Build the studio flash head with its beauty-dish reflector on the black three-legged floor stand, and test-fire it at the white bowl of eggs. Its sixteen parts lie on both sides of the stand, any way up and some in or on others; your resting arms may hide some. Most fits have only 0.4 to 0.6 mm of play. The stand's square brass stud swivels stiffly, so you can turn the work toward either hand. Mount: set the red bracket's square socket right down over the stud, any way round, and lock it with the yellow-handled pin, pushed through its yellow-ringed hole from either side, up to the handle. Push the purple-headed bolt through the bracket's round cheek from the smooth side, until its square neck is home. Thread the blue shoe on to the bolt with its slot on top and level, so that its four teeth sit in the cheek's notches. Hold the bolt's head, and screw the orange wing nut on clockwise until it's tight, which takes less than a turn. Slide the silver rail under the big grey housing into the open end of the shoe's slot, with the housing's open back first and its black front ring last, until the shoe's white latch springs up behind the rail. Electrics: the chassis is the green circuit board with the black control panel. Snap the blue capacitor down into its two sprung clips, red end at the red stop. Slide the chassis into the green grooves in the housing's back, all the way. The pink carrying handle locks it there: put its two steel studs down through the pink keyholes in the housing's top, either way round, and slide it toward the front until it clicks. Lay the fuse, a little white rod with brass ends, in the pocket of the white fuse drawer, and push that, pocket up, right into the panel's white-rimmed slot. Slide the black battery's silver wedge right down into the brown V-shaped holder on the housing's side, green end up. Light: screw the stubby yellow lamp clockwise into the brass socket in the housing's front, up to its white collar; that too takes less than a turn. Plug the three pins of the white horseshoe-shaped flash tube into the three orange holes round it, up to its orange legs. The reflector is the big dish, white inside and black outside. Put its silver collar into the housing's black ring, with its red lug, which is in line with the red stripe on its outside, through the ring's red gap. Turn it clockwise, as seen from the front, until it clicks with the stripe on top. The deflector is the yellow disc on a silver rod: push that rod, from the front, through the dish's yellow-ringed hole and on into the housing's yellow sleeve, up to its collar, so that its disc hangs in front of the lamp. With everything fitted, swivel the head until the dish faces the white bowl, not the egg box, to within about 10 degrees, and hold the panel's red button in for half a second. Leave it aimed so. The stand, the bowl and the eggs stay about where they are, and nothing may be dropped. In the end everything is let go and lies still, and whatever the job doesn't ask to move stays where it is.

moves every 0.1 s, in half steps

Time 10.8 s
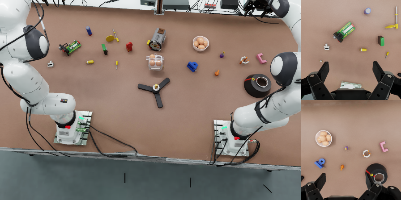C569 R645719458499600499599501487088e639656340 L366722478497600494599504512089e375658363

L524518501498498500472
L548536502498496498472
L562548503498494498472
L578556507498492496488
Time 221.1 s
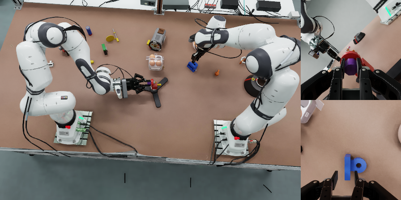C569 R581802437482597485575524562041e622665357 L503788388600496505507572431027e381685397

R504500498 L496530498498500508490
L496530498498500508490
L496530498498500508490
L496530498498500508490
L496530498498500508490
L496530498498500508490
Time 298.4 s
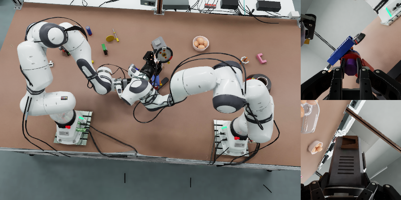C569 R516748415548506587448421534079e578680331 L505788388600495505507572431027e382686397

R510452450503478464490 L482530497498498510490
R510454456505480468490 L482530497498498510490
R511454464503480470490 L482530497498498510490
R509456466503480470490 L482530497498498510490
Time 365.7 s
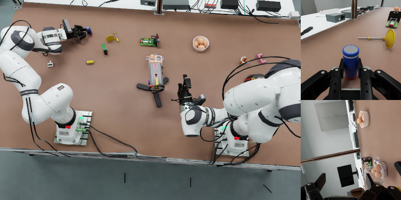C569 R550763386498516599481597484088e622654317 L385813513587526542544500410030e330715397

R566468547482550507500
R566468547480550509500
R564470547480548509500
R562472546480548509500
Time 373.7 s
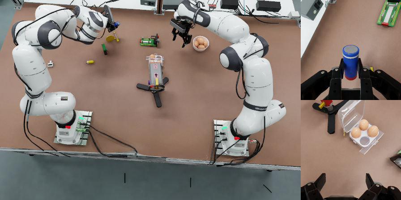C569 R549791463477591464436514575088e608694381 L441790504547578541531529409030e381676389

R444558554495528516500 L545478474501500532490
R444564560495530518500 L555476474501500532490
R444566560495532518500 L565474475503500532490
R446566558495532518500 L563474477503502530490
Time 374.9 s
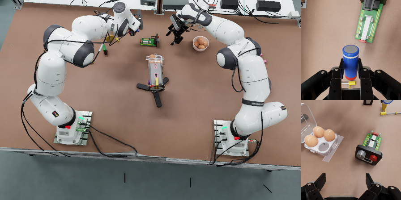C569 R534805482441578478468502595088e611711390 L475790492514593534513532406030e416679377

R467550533495520514500 L563510513501504530490
R467548533495522514500 L563516513499506534490
R467546533497522514500 L561518514497506536490
R467546535497522516500 L565524515498506538490
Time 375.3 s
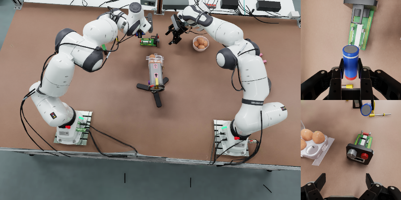C569 R532808487434573484477500597088e613715392 L486794489502596529505529404030e425687377

R469544531497522516500 L559530520498508540490
R475540525496516512500 L539524526501506534490
R479540523496516512500 L525528531501506532490
R479538521496514512500 L513526533503506530490
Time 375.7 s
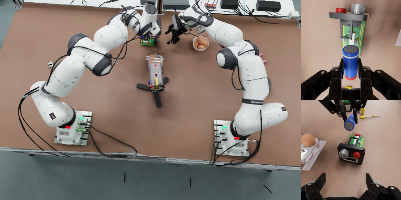C569 R530810491428569490487500599088e613717393 L493800488488596524498524403030e432699379

R481534517496512510500 L503516534503504524490
R482534511498506506500 L499512534505502518490
R484532507 L495510532506502512490
R484528503 L491508530506502508490
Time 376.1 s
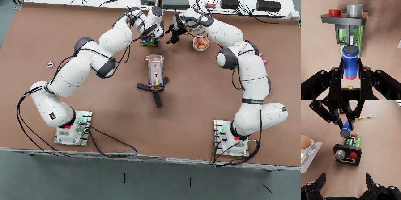C569 R530811492426567493490500600088e614718393 L495805488482596523494523403030e435708382

R484528503 L489504528506500506490
R484528503 L487502527506500506490
R486528503 L487500527506500504490
R490522504 L487502525506500504490
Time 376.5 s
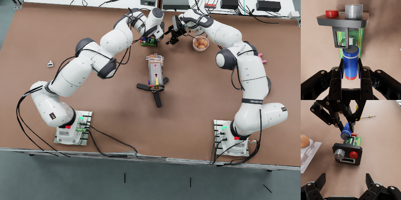C569 R529814492426566492491501600088e614721393 L495807489481595523494523403030e435710382

R492512504 L489500524506500504490
R494500502 L489496524508500504490
R496494502 L491492526508500502490
R500492500 L491488526508500502490
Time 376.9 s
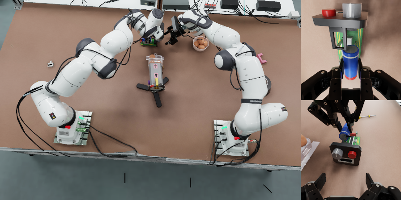C569 R527815493425566493491500600088e613723394 L495809488481595523494522403030e435711383

R504496498 L491486526508500502490
R506500496 L491486526508500502490
R506502494 L493488524506500502490
R506502494 L495492516
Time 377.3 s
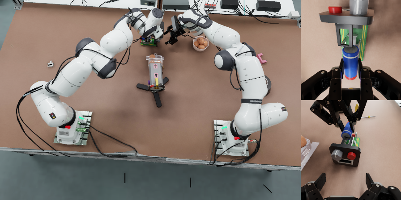C569 R527814493425566493491500600088e613723394 L494807491480595525494525403030e435711383

R506502494 L498498510
R506500494
R504500494 L502504500
R502500492
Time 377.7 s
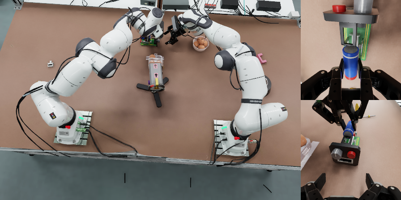C569 R528815494425566493490500600088e613723394 L494807492480594526494525403030e435712383

R502498492
R502498494
R502498496
R502496496
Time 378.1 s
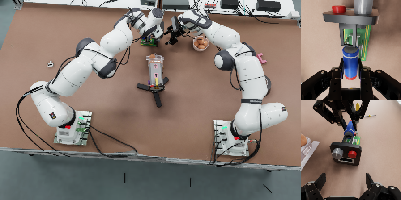C569 R528815493426566493490500600088e613723393 L494807492480594526494525403030e435712383

R502496498
R502496498
hold
hold
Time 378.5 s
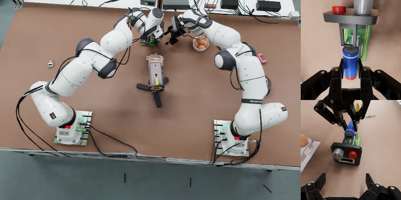C569 R528814493426567492490500600088e613722393 L494807492480594526494525403030e435712383

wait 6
L500504500500500502490
L502510502502500504490
L502516502
L504520502
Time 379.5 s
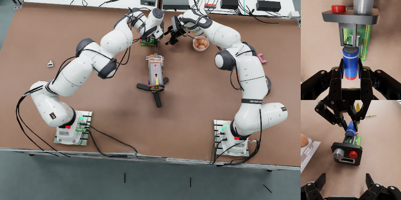C569 R528815492426567492490500600088e613722393 L494808492479594526494526404030e435712383

L504522502
L504522502
L506522502
L506522504
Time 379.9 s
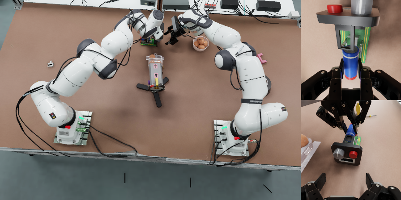C569 R528815492426567492490500600088e613722393 L494810492478594526494525404030e435714384

L506524504
L506528502
L508528504
L506532502
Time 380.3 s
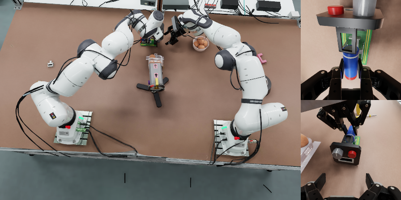C569 R528815492426567492490500600088e613722393 L494812492478594526494526404030e436715384

L506536502
L506540502
L508540504
L508538504
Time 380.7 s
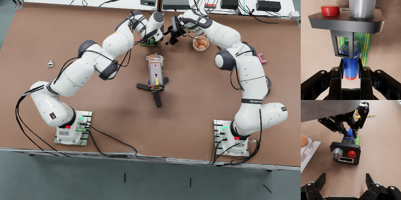C569 R528815492426567492490500600088e613722393 L493814492477594526493526404030e436717384

L510534504
L508534504
L508536504
L508534504
L508534504
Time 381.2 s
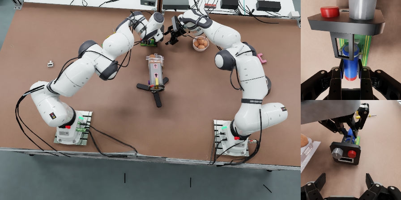C569 R528815493426567493490500600088e613722393 L494815492477594527493526404030e436717384

L508534502
L508532502
L508532502
L506532502
L506532502
L506532502
L504528498
L500522494
L498526494498502498490
L498530492
L498532492
L498536490
L498536490
L498536490
L498536490
L498536490
L498536490
L498536490
L498536490
L498536490
L500526494
L502518498500504496490
L506520494500506496490
L508524490500508496490
L502526488498504498490
